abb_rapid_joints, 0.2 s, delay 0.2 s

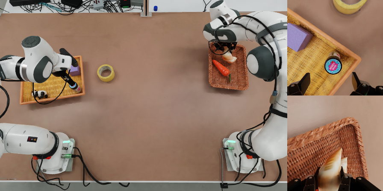R joints 24 38 -16 -96 -17 109 46, 578 -523 77, -28 -50 -82, -36 -74 57, 40. L joints -7 -21 -7 -163 -4 142 34, 346 458 152, -1 0 -100, -69 -72 0, 82. Camera -71 22 1042, 34 1 -94, 0 -100 -1
T_ROB_R: MoveAbsJ [23.9,38.2,-15.8,-96.3,-17.3,109.4,45.5], vmax, fine, tool0;
T_ROB_R: g_MoveTo 39.9;
T_ROB_L: MoveAbsJ [-6.8,-21.4,-6.8,-162.8,-3.6,141.7,34.3], vmax, fine, tool0;
T_ROB_L: g_MoveTo 81.6;

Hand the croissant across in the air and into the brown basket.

T_ROB_R: MoveAbsJ [24.1,41.2,-16.5,-95.1,-17.5,110.6,47.9], vmax, fine, tool0;
T_ROB_R: g_MoveTo 0.6;
T_ROB_L: MoveAbsJ [-6.6,-21.7,-6.9,-163.0,-3.3,141.8,34.0], vmax, fine, tool0;
T_ROB_L: g_MoveTo 82.1;
